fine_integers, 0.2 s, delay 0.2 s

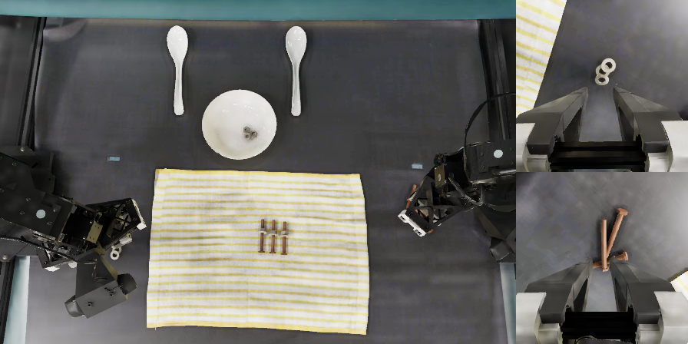R 7 -268 45, 0 -1 -100, -72 69 -1, 16. L -69 261 34, -1 -1 -100, -45 89 0, 24. Camera -162 6 797, 27 1 -96, 2 -100 -1
691,-26777,4524,12318,-28887,228,1567,-6858,26120,3415,7279,-30441,49,2415

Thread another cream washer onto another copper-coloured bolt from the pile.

275,-26785,2629,12688,-28686,371,1152,-6878,26257,2327,7342,-30424,13,2532
